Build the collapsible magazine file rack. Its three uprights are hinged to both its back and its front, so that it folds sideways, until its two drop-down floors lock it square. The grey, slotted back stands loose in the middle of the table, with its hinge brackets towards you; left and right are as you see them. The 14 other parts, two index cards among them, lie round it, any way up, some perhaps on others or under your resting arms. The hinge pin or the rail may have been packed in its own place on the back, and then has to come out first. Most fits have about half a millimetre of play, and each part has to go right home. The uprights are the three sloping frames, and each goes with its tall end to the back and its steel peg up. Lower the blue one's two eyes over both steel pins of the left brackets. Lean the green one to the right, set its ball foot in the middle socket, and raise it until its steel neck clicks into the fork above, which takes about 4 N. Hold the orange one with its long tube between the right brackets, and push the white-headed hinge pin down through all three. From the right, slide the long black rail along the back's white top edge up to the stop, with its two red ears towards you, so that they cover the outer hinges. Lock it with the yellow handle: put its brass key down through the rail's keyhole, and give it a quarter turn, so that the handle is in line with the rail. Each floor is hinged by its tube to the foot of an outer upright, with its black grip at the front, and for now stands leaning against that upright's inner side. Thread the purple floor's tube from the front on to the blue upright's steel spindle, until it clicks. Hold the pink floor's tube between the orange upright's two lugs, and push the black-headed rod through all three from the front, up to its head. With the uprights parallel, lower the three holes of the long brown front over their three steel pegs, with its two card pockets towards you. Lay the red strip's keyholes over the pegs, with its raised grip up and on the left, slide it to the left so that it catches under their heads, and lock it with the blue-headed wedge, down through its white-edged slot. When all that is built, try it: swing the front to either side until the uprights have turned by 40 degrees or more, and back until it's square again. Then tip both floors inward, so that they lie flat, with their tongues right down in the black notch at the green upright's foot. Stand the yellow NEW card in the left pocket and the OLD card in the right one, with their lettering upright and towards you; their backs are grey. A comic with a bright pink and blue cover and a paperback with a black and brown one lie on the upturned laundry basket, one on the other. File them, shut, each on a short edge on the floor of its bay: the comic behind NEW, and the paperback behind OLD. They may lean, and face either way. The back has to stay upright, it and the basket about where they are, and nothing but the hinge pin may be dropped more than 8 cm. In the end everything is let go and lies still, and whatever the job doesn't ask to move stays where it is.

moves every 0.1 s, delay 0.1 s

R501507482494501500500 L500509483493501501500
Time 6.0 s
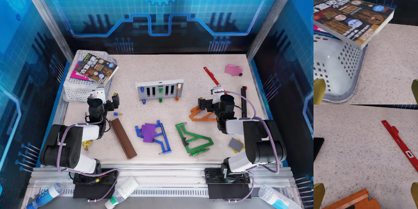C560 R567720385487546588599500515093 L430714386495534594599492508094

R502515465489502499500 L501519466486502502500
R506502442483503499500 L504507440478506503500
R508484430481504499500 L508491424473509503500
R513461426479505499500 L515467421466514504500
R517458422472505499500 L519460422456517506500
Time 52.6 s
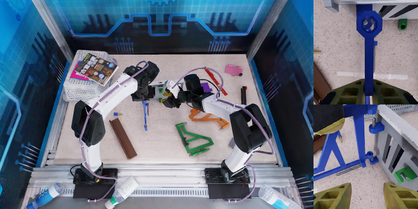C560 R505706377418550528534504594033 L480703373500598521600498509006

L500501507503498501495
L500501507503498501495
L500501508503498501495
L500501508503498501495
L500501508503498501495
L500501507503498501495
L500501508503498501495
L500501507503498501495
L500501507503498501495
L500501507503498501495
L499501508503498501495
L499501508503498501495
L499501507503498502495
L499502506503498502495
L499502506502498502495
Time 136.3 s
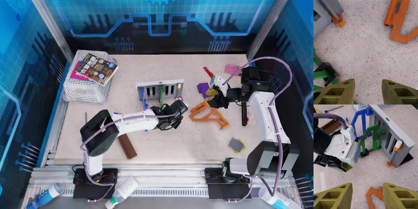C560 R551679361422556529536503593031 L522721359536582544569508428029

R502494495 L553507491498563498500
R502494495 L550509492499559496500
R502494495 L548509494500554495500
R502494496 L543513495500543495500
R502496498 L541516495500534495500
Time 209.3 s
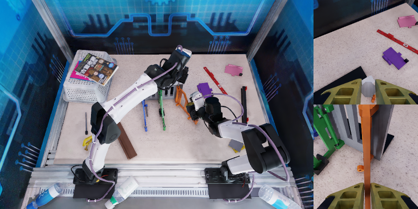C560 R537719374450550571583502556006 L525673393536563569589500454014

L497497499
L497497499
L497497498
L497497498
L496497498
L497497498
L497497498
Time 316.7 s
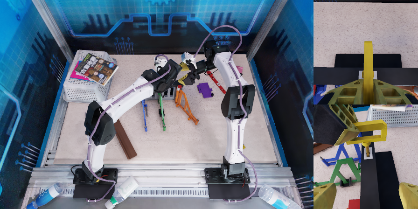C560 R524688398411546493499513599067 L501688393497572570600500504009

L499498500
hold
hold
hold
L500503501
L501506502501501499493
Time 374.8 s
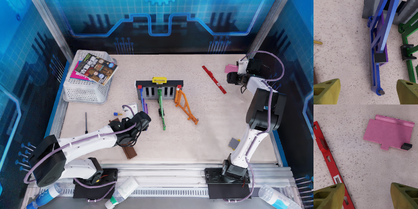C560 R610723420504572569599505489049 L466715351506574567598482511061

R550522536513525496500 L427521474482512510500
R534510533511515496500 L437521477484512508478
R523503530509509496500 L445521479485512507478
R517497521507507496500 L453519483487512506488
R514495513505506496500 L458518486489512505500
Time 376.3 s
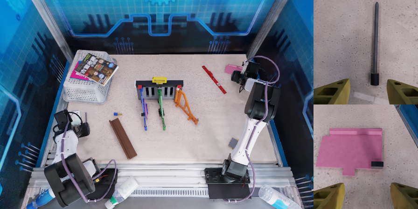C560 R621732431518566573596505472049 L400731345487588546597501526039

R507498503502503497500 L508503507502505497500
R504499502501502498500 L508504505501505497500
R503499501 L509505503500505496500
R502500501 L510505502499505496500
L511506502499505496500
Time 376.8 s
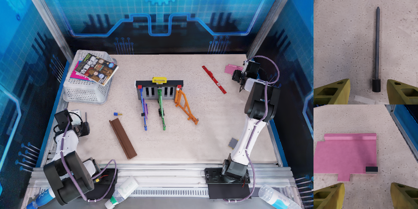C560 R622732431520565573595504470049 L400730347486587548597502526039

L511505502499505496500
L510505501499505496500
L509505501499504496500
L510506501499505496500
L510506501499505496500
L510505501499505496500
L510506501499505496500
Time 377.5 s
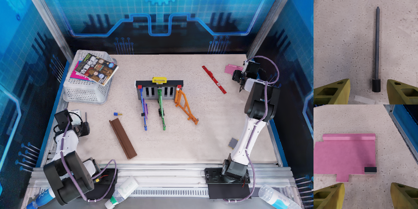C560 R622732432521565573595503470049 L400730347486587548597502525039

L510505502499505496500
L510505502499505496500
L510505502499505496500
L510506501499505496500
L510505501499505496500
L509504501499504497500
L508504501500504497500
L507504501500503497500
L507504501499503497500
L507504501499503497500
L507504500499503497500
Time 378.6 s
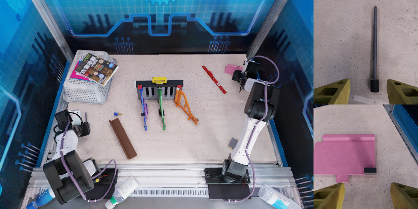C560 R622732432521565573595503470049 L400731347488587548597500524039

L507503501500503498500
L507503501500503498500
R502503504500501499500 L507509504499503498500
R505507509499502498500 L508515507498502498500
R507511513499503498500 L508522510498502497500
R506515514498502498500 L505525511
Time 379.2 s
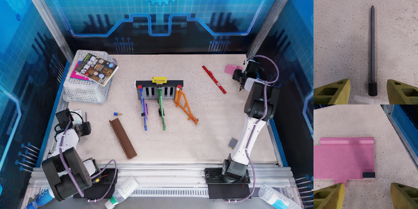C560 R624733435523564574595502468049 L402734348490588547598500522039

R504516511 L502523512
R502515509 L500519513
R499511504 L500511510
R497508500 L500506507
R496506497 L502503503
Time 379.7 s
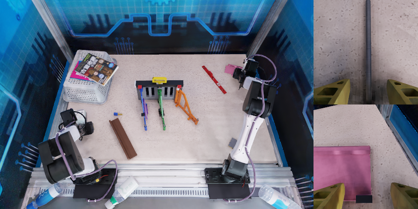C560 R627736439525563574594501467049 L401740352491588547598499522039

R497505497 L503504500
R497505497 L504506498
R496505497 L504506497
R496507496497500501500 L505506497
R496507496497500501500 L505506497
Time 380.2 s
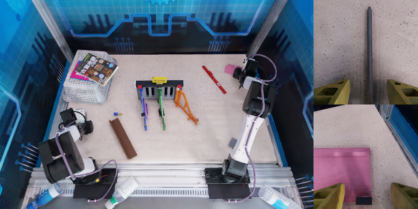C560 R627736439526563574594500467049 L401740353490587548598499522039

R496507496497500501500 L505506497
R496507496497500501500 L504506496
R496507496497500501500 L504506496
R497507495497500501500 L504506496
R497507495497500501500 L504506496
R497507496497500501500 L504506496
R498506496 L504506497
R498506496 L503504498
R497505497 L502502499
R498505497
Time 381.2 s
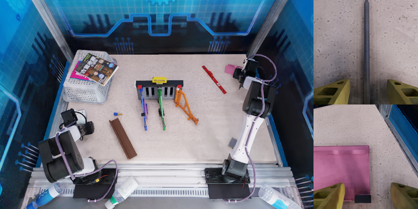C560 R627736439526563573594500466049 L402741352491588547598498522039

R498505497
R498505497
R497505497
R498504497
R498504497
R498504497
R498504498
R498504498 L499501500499500501462
R498504498 L500501500500500501462
R498504498 L500501500500500500484
R498503498
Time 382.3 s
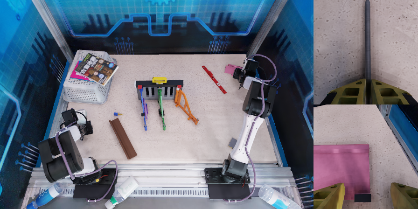C560 R627737439526564573594500466049 L402741352491588547598499522005

R498503498
R498503498
R498502499
R498502499
R498503499 L502490496498500499496
R498502499 L504480493496500498496
R498502499 L505467493496499498496
R498502499 L504455497497498498496
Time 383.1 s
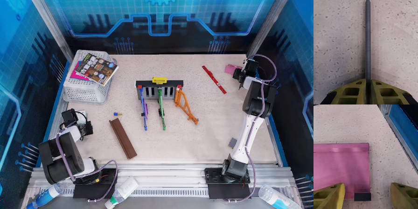C560 R627737438526564572594500466049 L403737350492589544597498522005

R498502499 L515445507501499499496
R498502499 L528441511503501499496
R498502499 L546439517504504498496
R498502499 L553439520505506497496
R499502499 L558440525506507496496
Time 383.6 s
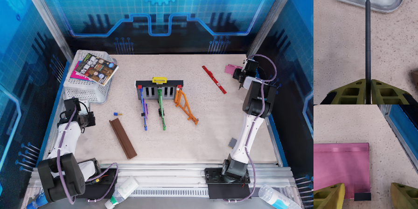C560 R627737438526564572594500466049 L416717358498586550599495513005

R499502499 L560441527507508496496
R499502499 L563443530507509496496
R499502499 L565447532506510496496
R499502499 L566451532506510496496
R499502499 L567452532506509496496
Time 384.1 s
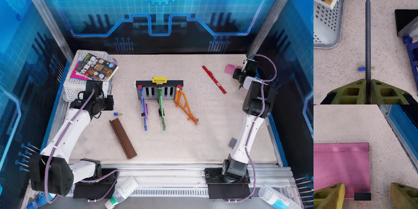C560 R627737438526564572594500466049 L448696372516581557599488490005

R499502499 L569452531507509497496
R499502499 L570452531508509497496
R499502499 L571456529509509497496
R499502499 L572459527509508498496
R499502499 L575471520507507499496
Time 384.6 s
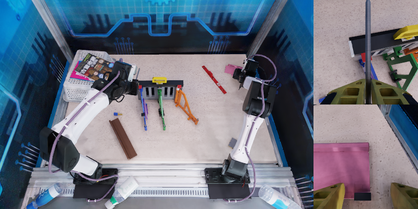C560 R627737438525564572594500466049 L477683382528576559595485473005

L577480514505507501496
L576495500502505503496
L574505490500504505496
L570514479499502507496
L567519473499501508496
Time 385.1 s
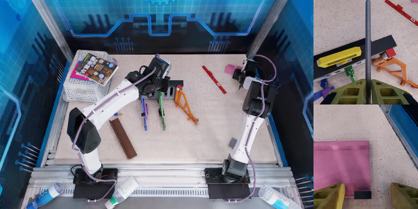C560 R626738438525565572594500466049 L512685381534576555591488460005

L564523470499499508496
L563526469499498507496
L558533469498497507496
L553540468498497507496
L547549467497497506496
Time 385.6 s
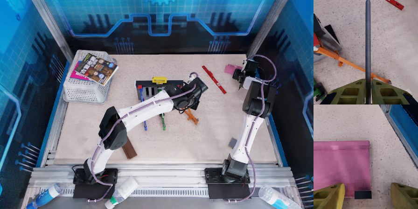C560 R626738438525565572594500466049 L542700365531582549589494454006

L544554466497498506496
L540556468496499505496
L538555472497499503496
L525549481498499503496
L515543489499499503496
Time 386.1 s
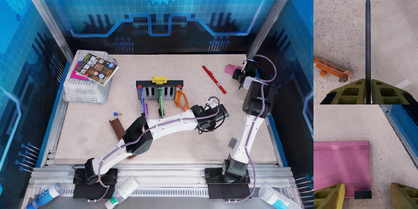C560 R626738438525565572594500466049 L559728349525588541588498452006

L507529499
L505518505
L504508507502499498496
L502504506
L502500505
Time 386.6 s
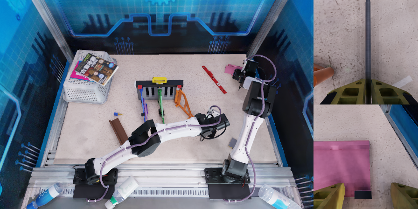C560 R626738438525565572594500466049 L560735348524588541588498452006

L502500504
L501501503
L501501503
L501501504
L500501504
L500501504
L500501503
L500501503
L500501503
L500501503
L500501503
L500501503
L500501503
L500501503
L500500503
L501498502
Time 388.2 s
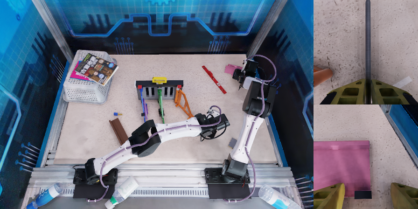C560 R626738438525565572594500466049 L560736348524588541588498452006

L501497502
L502496502
L502496501
L502496502
L501496502
L501496502
L501499501
L502502501
L501502501
L500505501
L499508500
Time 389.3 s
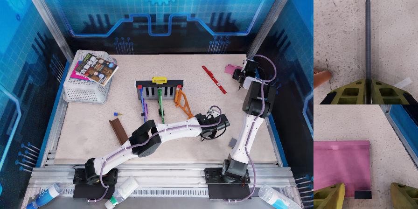C560 R626738438525565572594500466049 L561736349526587542588497452006

L498510500
L497513499
L496515499
L496513499
L496513499
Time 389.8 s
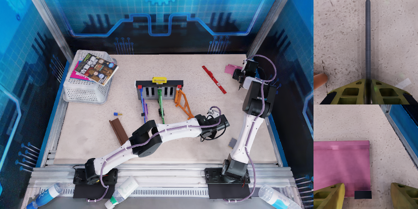C560 R626738438525565572594500466049 L561738349526587542588497452006

L496513499
L496511499
L496509500
L496506500
L496506500
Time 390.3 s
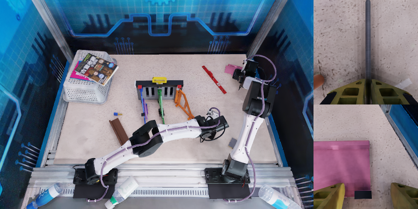C560 R626738438525565572594500466049 L561740349526587542588497452006

L496506499
L496506499
L495506499
L495506499
L495506499
L495505499
L496505499
L496503499
L497502500
L497502500
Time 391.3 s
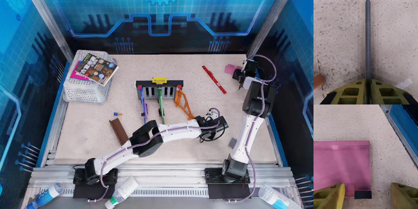C560 R626738438525565572594500466049 L561741349525587542588497452006

L497502500
L497502499
L498502499
L498501500
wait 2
R500500500500500500460 L499500500500500500524
R500499500500500500460 L500500501500500500524
R500499500500500500477 L500500500500500500518
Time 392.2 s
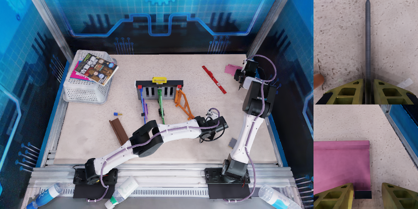C560 R626738438525565572594500466016 L560741349525587542588498452028

R500500500500500500491
R499489499499500500491 L494493494499500501500
R499478497498500501491 L489485489499499502500
R496470494497500502490 L491473487501500500500
R493462491495500504490 L493459487503500498500
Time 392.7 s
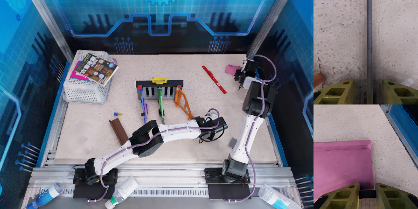C560 R626737437525566571594500466016 L558742348523588542588500453028

R480455472490500509490 L489450482506504496500
R468450457486501513490 L486441478510506493500
R455446440482501516490 L481438476513508491508
R446448429480501519490 L484436479515510487508
R441455421478501521490 L483439479517511485505
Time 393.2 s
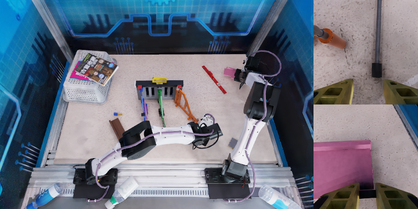C560 R616726424517580558593506464016 L548734339525585547585504447036

R440465414475502522490 L480443480518512485500
R441471411474502522490 L478445478519513484500
R441473409473503522490 L478444476520513482500
R441472408473504522490 L476443475521514481500
R441470408474505522490 L474442474522515479500
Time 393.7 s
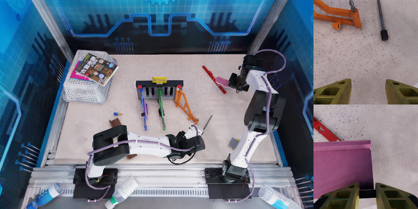C560 R596717397498595533590516459016 L532725328540572556576508435037

R441470407474506522490 L471445472521516478500
R441470406474507522490 L469448471521517478500
R441471406475508522490 L481460481516514481500
R441471406475509521490 L494471491512511483500
R441473407476511521490 L510479503508506487500
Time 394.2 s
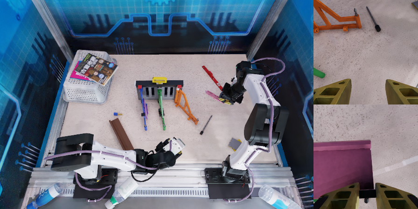C560 R575709367476597507582523448016 L517718318562552559563512423037

R442475410477513520490 L516484508504504490500
R442484416479517518490 L517484506502503491500
R442492423481519516490 L513487505501502493500
R444507429481520511490 L512485500500503493500
R447518435481520506490 L511484499500503494500
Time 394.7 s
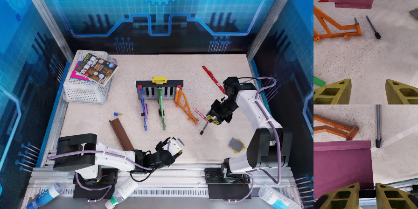C560 R556709342463592492571523434016 L519718320564548560563513423037

R456523447484517503490 L510485499500503494500
R463523456488514502490 L510486499500503495500
R474514470492512502490 L510486499500503495500
R481507479494510502490 L510486499500503495500
R489498489497508503490 L510486499499503495500
